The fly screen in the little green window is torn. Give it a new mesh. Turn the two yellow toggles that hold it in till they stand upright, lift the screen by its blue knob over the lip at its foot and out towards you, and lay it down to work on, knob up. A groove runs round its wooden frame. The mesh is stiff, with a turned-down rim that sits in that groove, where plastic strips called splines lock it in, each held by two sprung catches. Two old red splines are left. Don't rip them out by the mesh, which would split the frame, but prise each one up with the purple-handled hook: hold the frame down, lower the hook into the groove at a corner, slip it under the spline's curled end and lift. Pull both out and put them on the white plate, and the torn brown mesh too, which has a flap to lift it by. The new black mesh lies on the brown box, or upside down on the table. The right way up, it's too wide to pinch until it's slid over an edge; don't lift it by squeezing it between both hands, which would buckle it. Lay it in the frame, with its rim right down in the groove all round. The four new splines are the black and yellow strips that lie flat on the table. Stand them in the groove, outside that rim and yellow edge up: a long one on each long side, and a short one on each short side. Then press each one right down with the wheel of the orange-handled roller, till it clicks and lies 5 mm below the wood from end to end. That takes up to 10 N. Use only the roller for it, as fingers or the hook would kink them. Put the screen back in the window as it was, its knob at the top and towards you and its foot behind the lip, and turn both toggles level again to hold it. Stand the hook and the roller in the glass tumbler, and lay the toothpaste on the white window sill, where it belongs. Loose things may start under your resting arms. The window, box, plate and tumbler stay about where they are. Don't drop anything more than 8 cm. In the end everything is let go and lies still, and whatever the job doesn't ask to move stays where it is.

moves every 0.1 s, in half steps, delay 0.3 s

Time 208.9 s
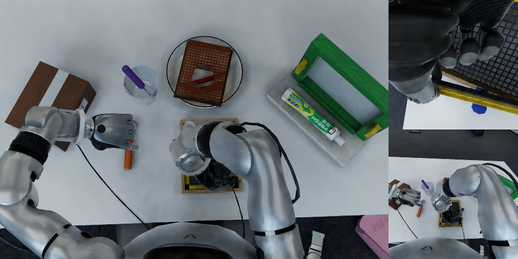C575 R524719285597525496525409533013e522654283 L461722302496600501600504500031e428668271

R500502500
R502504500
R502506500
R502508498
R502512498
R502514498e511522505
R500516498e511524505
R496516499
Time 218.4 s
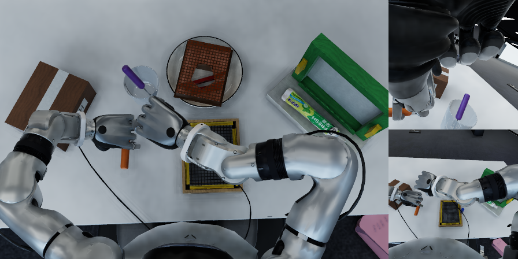C575 R482691306484595525589525463035e549649280 L464723302512599502599488504016e428672270

L517460524497456431490
L519462523495454431490
L519464523486450436490
L518466520479448441490
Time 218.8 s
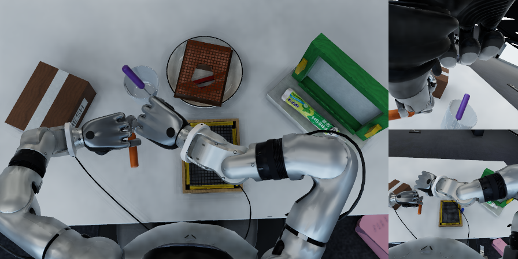C575 R482691306484595525589525463035e549649280 L467720303550586508583449522016e426677265

L518466520475448444490
L518466518473448444490
L516468520466450447490
L516470518460452451490
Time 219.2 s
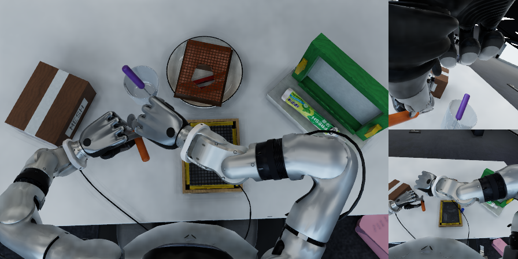C575 R482691306484595525589525463035e549649280 L471717304573566516551431552016e425683260

L516474516456454452490
L514476514454454454490e497516463
L510480513449456455490e498514467
L512478514449460455490
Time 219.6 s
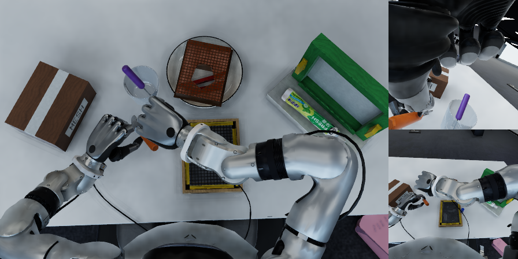C575 R482691306484595525589525463035e549649280 L474713307584548525512438578016e424686254

L515478512447464455490
L515484508445466455490
L516478504456474464490
L516468504469482476490
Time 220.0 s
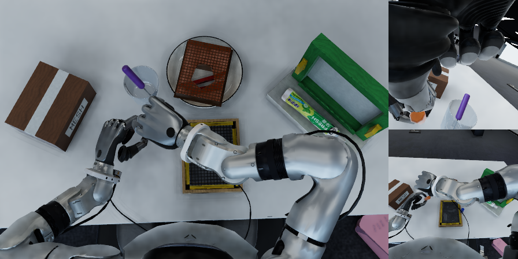C575 R482691306484595525589525463035e549649280 L476711309587535534477467592016e423688249

L510474501485492488490
L504484501495496495490
L498492500
L498492500
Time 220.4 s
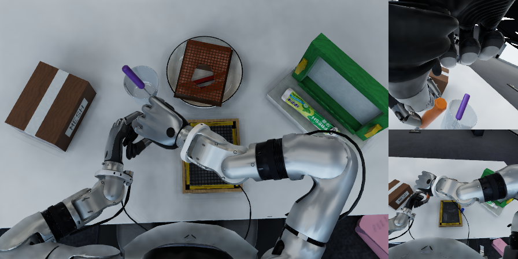C575 R482691306484595525589525463035e549649280 L478708310589527538463493593016e424688250

L498492500
L498492500
L500494500
hold
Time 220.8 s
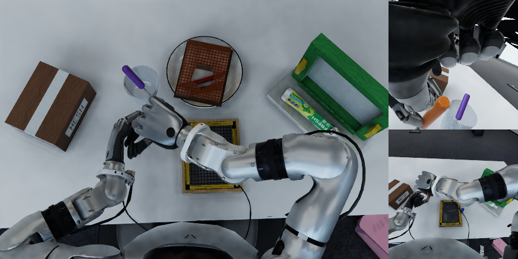C575 R482691306484595525589525463035e549649280 L478707310588527538462494592016e424688250

hold
hold
hold
hold
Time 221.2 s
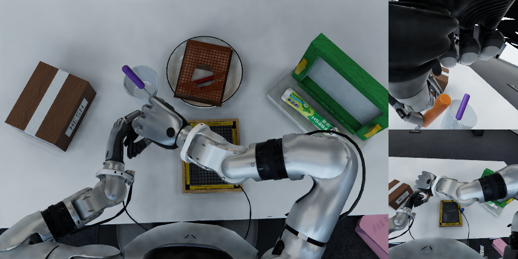C575 R482691306484595525589525463035e549650280 L478707310588527539462494592016e424688250

R503512508
R504522517502500498500
R503522521
R502520518
R502518514
R502516512
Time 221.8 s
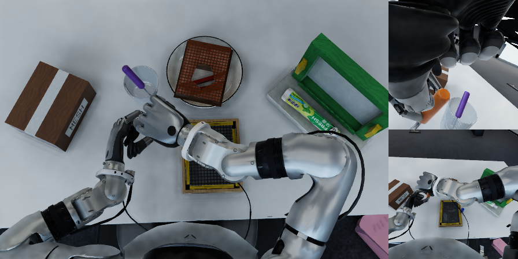C575 R483693307484595525589525463035e549651280 L478707310588527539462493592016e424688250

R501512510
R499512508
R499514508
R499514510
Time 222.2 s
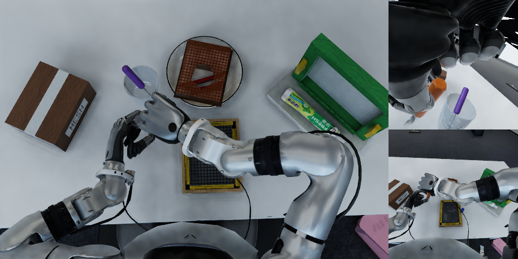C575 R483696310484595525589525463035e548653281 L478707310588527539462493592016e424688250

R499512508
R499506504
hold
R500502502500498500483
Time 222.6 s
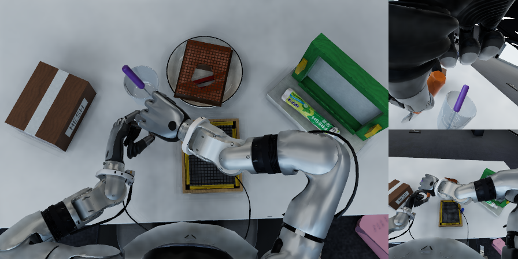C575 R483698311484595525589525463035e548654282 L478707310588527539462493592016e424688250

R500502502500498500483
R500500500500500500493
R502500500
hold
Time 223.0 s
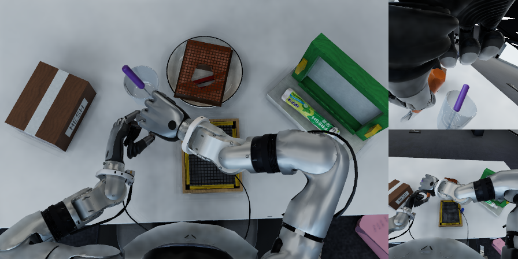C575 R483699311484595525590525463021e548654282 L478707310588527539462493592016e424688250

hold
R500500500500500498480
R500500500500500500480
R500500500500500500487
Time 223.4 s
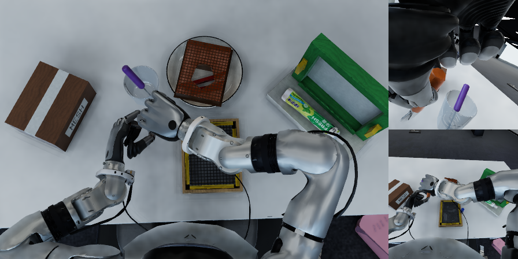C575 R483699311484595525590525463021e548654282 L478707310588527539462493592016e424688250

R500500500500500500487
R500500500500500500487
hold
L498500500500500500514
L498502500500500500507
L498502500500500500522
L500500502500500500520
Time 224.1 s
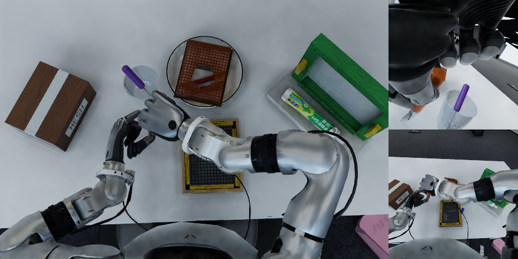C575 R483699311484595525590525463016e548654282 L478707310588527539462493592016e424688250

L500500500500500500510
hold
hold
hold
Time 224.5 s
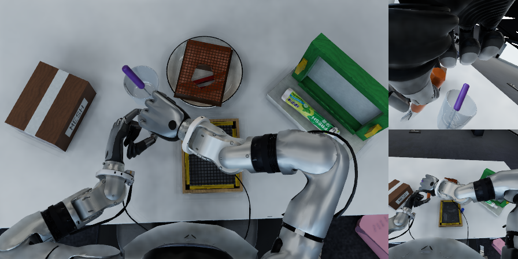C575 R483699311484596525590525463016e548654282 L478707310588527539462493592035e423687249

L479496491
L460490481
L440488468500502498510
L432486463501502496510
R523494491500510484490 L426486460503502494512
R545488482500520468490 L424486462503500494509
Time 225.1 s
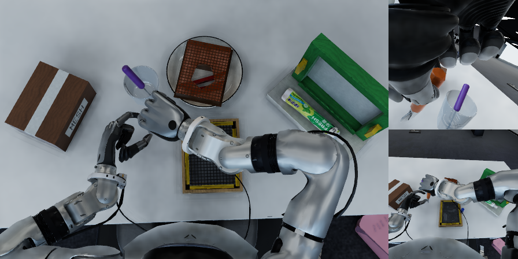C575 R483699311484595525590525463016e548653281 L471707307587529539461494592039e420682245

R560492475497536461490 L424486464505500495511
R566502474493546463490 L422488464504502497509
R559514481493546473490 L448490477504502497505
R548522486492540481490 L475492491
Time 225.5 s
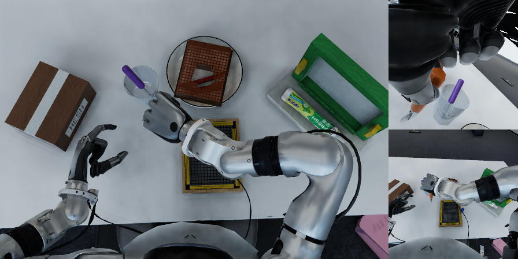C575 R488696309500596527589512455016e547650281 L457706299588529538462494592053e417671240

R531532494495526489490 L494498499
R518536498499514496490 L496502499
R510528499498506498490 L496504499
R504512502 L496504499
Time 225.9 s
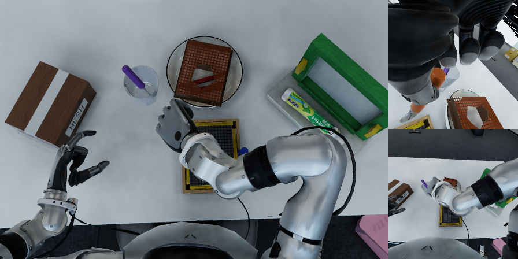C575 R496699306518596522577500436016e543648281 L451704296589526538463493592056e417667238

R504504502 L496504499
R504504502 L498502500
R502504500
R502504500
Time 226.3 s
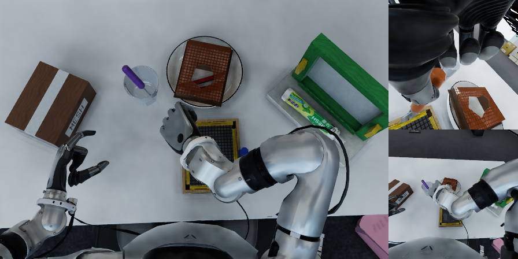C575 R497702306519596521575499434016e542649282 L451705296589527538463492592056e417667238

hold
hold
hold
hold
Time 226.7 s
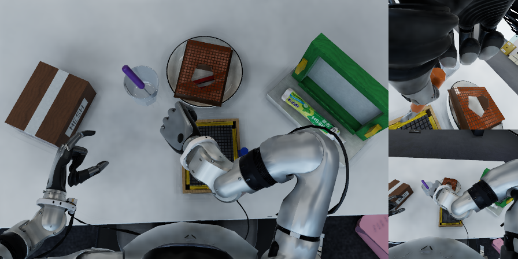C575 R497703306519596521575499434016e543650282 L451705296589527538463493592056e417667238

Re516524502
Re530550504
R496492501e538568501
R493486505506498501490e533570496
R498490504e531578494
R505494505e528586487
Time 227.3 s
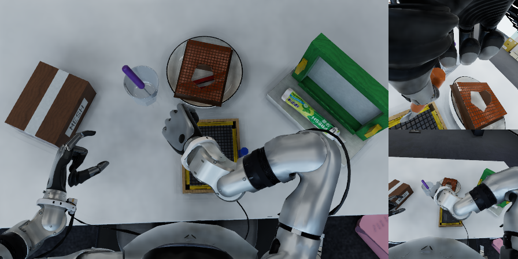C575 R497704305520596519575497434016e546657283 L451705296589527538463493592056e417667238

R509494505e524588483
R513496508504506497490
R515498508504506497490
R513504506500506498490
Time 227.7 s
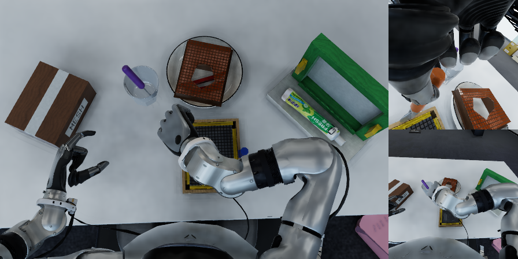C575 R495703305518596520577499436016e549667282 L451705296588527538463493592056e417667238

R512510502498506498490
R508506501
R504504499
hold
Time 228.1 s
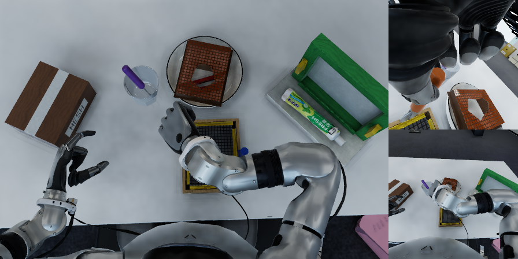C575 R497702306520596522576499435016e550671281 L451705296588527538463493592056e417667238

hold
hold
hold
hold
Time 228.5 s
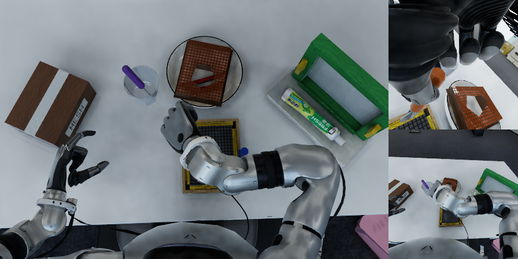C575 R497702306520595522575499434016e551673280 L451705296588527538463493592056e417667238

R498504500498502502490
R498508500498504502490
R498510500498508502490
R500510502498508500490
R502514502498506500490
